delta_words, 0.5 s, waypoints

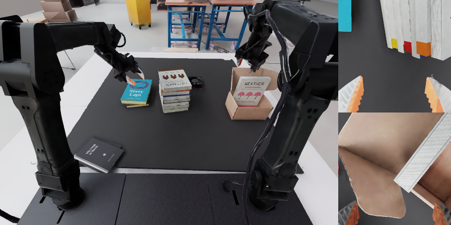R 333 297 586, 18 90 39, 58 22 -78, 57. L -138 342 560, 54 81 21, 83 -56 0, 48. Camera 539, 0 70 72, 100 0 0

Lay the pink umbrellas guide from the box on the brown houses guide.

R right 56 down 12 away 10 tipnear 2 cw 30 tipleft 10 open 1 L right 0 tipaway 0 close 1
